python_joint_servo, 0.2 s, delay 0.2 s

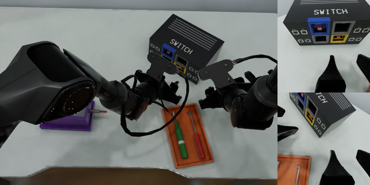R joints 23 124 -30 28 -44 -26, 349 -231 99, 70 -7 -71, 23 -92 32, 47. L joints -48 151 -79 -17 -34 10, 399 -94 54, 64 -50 -59, -62 -79 0, 48. Camera 1 0 707, 48 -1 -88, 0 -100 1
right.servo_j([0.405, 2.160, -0.526, 0.486, -0.767, -0.457])
right.gripper.move(0.047)
left.servo_j([-0.831, 2.640, -1.387, -0.292, -0.601, 0.178])
left.gripper.move(0.048)

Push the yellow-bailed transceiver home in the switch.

right.gripper.move(0.048)
left.servo_j([-0.840, 2.537, -1.263, -0.297, -0.623, 0.171])
left.gripper.move(0.050)
